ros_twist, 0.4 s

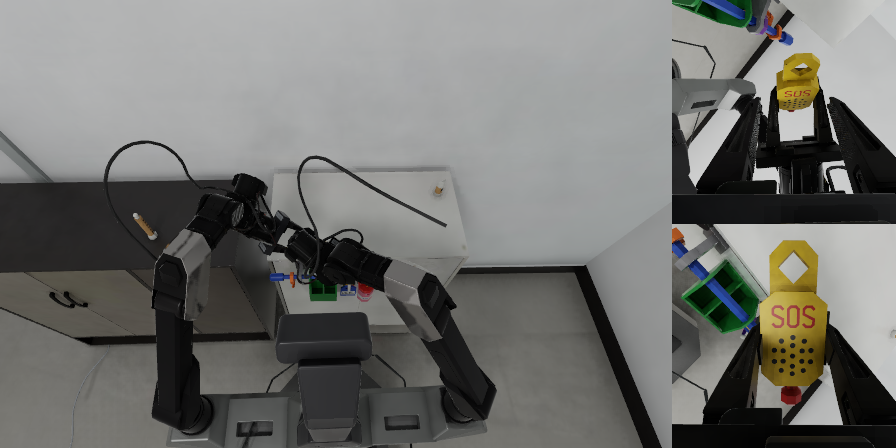R 332 -10 130, 61 1 -79, 65 -57 50, 47. L 353 64 157, -2 -75 -66, 65 -51 56, 52. Camera -81 -7 958, 52 -3 -86, -4 -100 1

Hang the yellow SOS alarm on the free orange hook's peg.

right_twist: {linear: {x: -0.016, y: 0.016, z: 0.015}, angular: {x: -0.11, y: -0.07, z: 0.08}}
right_gripper: {position: 0.001}
left_twist: {linear: {x: 0.000, y: 0.000, z: 0.000}, angular: {x: 0.00, y: 0.00, z: 0.00}}
left_gripper: {position: 0.052}
